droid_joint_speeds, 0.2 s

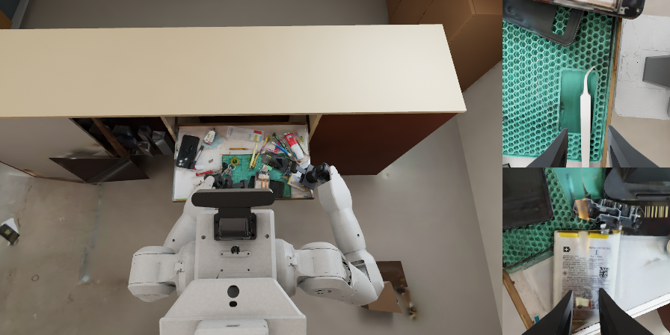R joints 15 -35 2 112 34 -37 77, 400 -285 47, 14 32 -94, 91 -42 0, 21. L joints -9 18 -26 -117 -67 37 92, 344 50 47, 2 -28 -96, -100 -8 0, 32. Camera 1 -36 1404, 32 -1 -95, -2 -100 0

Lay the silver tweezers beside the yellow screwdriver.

[0.01, 0.07, -0.01, 0.01, 0.07, 0.01, 0.03, 0.76, 0.00, 0.00, 0.00, 0.00, 0.00, 0.00, 0.00, 0.63]
